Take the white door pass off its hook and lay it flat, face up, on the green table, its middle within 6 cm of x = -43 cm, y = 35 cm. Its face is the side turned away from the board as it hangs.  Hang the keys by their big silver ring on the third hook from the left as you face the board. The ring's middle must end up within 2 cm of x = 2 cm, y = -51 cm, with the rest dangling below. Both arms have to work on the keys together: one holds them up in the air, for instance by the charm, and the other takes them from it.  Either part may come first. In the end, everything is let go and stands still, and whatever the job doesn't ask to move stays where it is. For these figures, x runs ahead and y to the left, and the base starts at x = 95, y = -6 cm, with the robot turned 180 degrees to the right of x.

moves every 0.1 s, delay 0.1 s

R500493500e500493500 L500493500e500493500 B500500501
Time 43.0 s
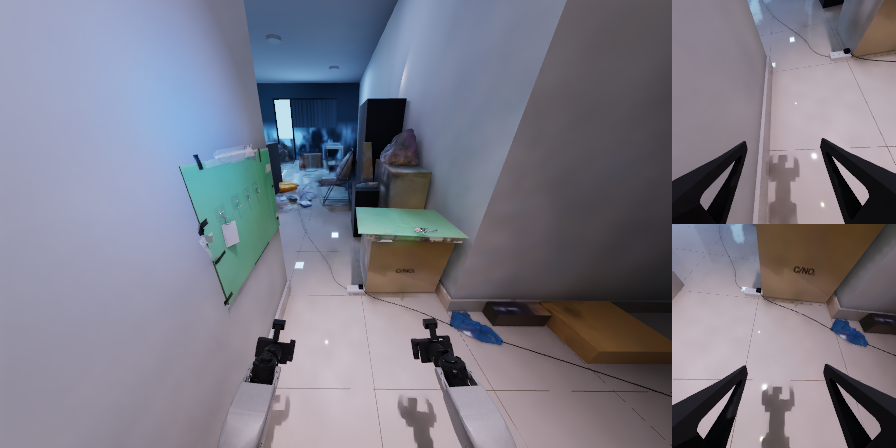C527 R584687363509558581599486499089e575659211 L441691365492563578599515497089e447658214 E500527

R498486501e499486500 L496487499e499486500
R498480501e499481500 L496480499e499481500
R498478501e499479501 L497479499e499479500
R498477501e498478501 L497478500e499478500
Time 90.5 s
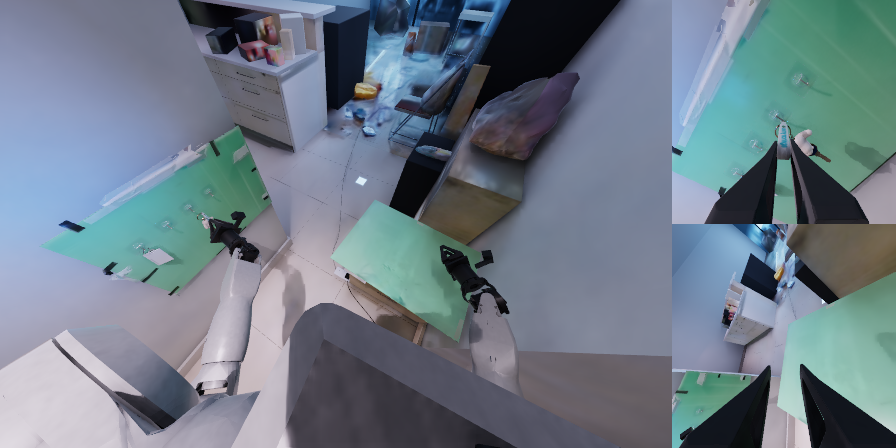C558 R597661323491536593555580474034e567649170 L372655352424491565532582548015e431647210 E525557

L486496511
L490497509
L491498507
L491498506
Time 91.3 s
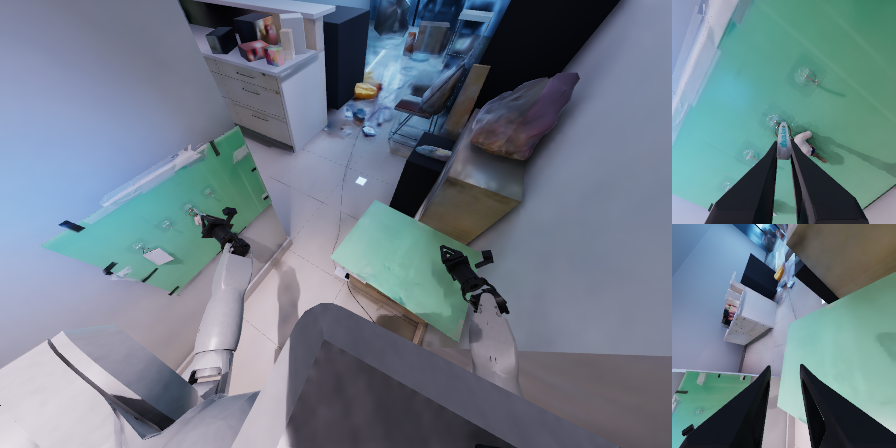C558 R597661323491536593555580474034e567649170 L365654357424492565531583546015e425646215 E525557

L499505502484500511500
L498507500484500510500
L498504500490501506500
L498500501491501506500
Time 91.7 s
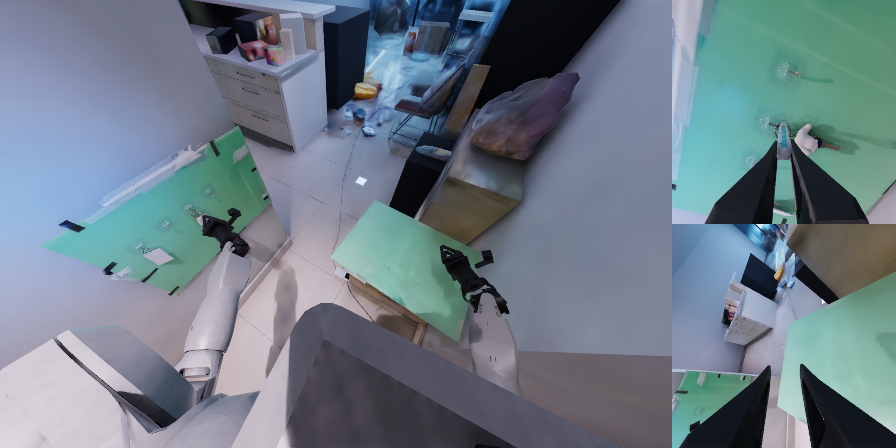C558 R597661323491536593555580474034e567649170 L365657358425496566520594528015e418644215 E525557

L499501500488500507500e489494498
L500501500486500509500e487493498
L500501499486500509500
L500501500486500508500
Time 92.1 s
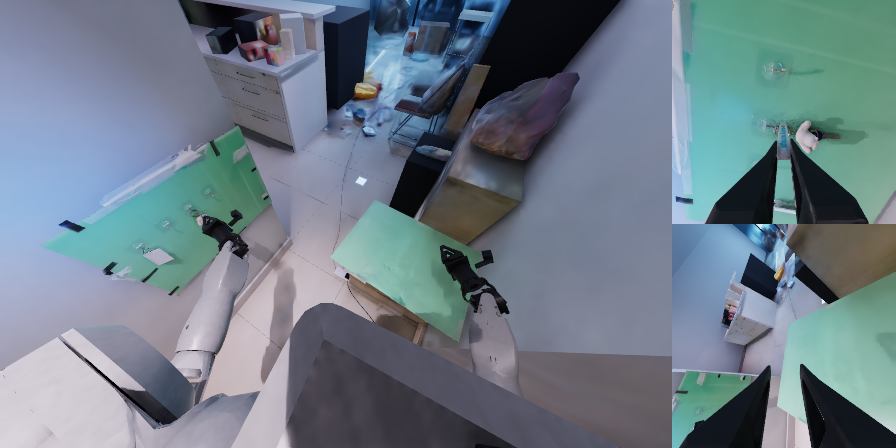C558 R597661323491536593555580474034e567649170 L365659358426499567508599511015e412641215 E525557

L498500500486500509500e482490499
L498500500486500509500e486492500
L500501499486500508500
L500501500486500508500
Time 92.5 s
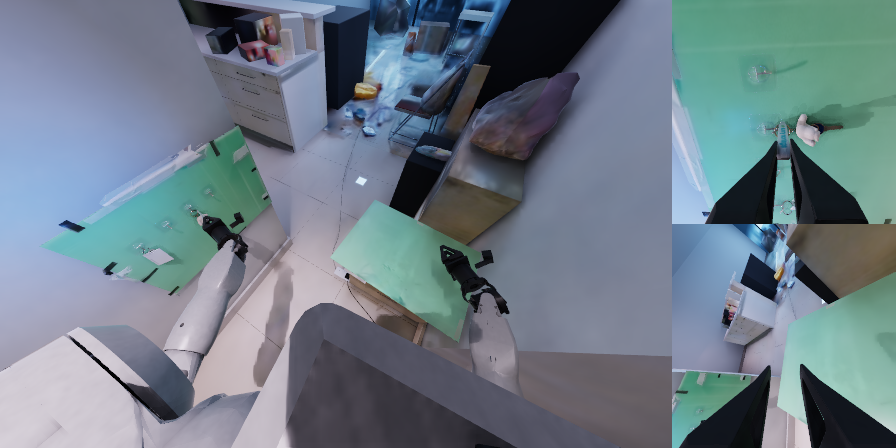C558 R597661323491536593555580474034e567649170 L365660357425503567495599491015e405638214 E525557

L497500500486501509500e494495500
L499500499492500505500
L500502498
L501501499
